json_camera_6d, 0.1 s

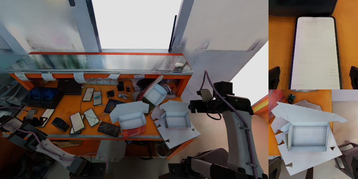R 376 106 627, 0 22 98, 100 1 0, 90. L -772 240 872, 3 -4 100, 100 3 -3, 89. Camera 846, 0 -67 -74
{"right": {"position": [0.376, 0.106, 0.627], "rotation": [0.010, -0.976, 0.218, 1.000, 0.009, -0.004], "gripper": 0.090}, "left": {"position": [-0.772, 0.240, 0.872], "rotation": [0.028, -0.999, -0.039, 0.999, 0.029, -0.029], "gripper": 0.089}}

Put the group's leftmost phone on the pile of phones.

{"right": {"position": [0.376, 0.106, 0.627], "rotation": [0.010, -0.976, 0.218, 1.000, 0.010, -0.004], "gripper": 0.090}, "left": {"position": [-0.769, 0.240, 0.875], "rotation": [0.019, -0.999, -0.044, 0.999, 0.021, -0.044], "gripper": 0.090}}
